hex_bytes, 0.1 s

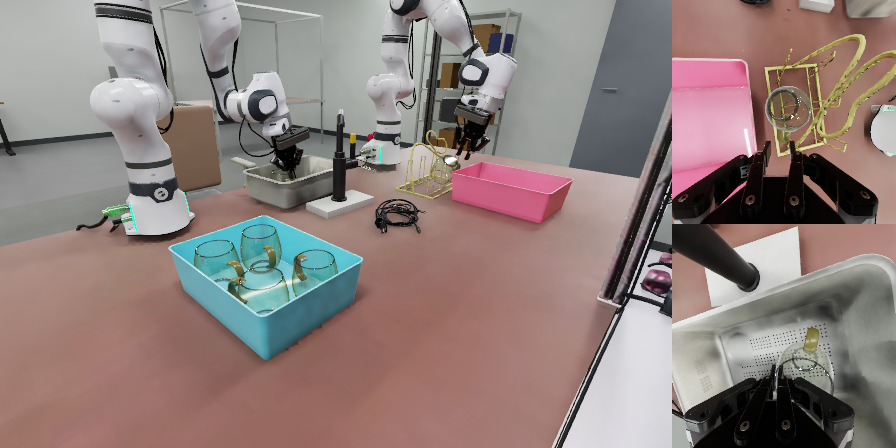R -157 344 1215, 17 97 15, -76 23 -61, 7. L 494 288 1325, -24 96 11, -62 -24 75, 30. Camera 429, 0 40 91, 100 -1 0

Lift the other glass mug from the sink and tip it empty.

800800800800800800FFF8027FC7FE800800800A7D
